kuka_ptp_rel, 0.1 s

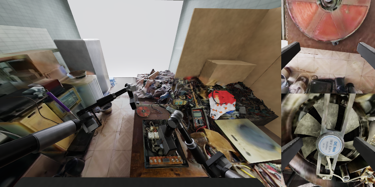R joints 126 -85 -122 -108 31 134 -53, 371 -162 42, 0 1 -100, 98 19 0, 73. L joints -147 -103 143 -46 -45 84 38, 720 46 61, 2 -21 -98, -99 -11 0, 81. Torso joints 550. Base. Camera 137 1 691, 81 0 -59, 0 -100 1

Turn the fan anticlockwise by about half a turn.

R: PTP_REL {A1 2.03, A2 1.78, A3 -2.37, A4 -0.03, A5 4.09, A6 -1.51, A7 -8.50}
R: GRIP(72.8)
L: GRIP(79.9)
